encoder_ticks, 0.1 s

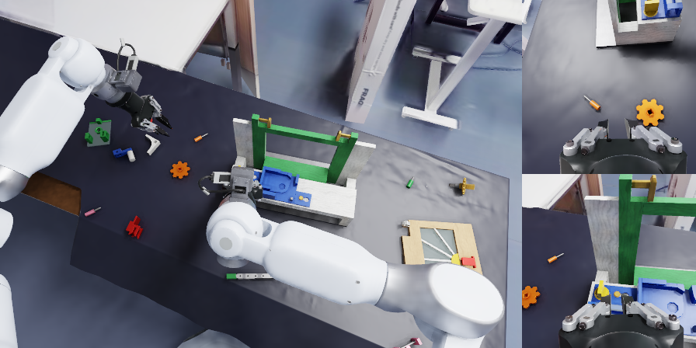R joints 13 73 -60 105 119 -9 74, 531 104 142, 67 18 -72, 23 -97 -3, 15. L joints -3 -39 21 -59 3 7 85, 607 365 127, 16 -36 -92, -99 -12 -12, 24. Camera 198 -45 898, 42 14 -90, 31 -95 0
2198,2882,1364,3237,3406,1942,2885,15,2014,1608,2284,1379,2079,2124,3010,24

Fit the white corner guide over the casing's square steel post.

2211,2640,1336,3391,3308,1851,2668,15,1937,1535,2375,1468,2208,2066,3020,23
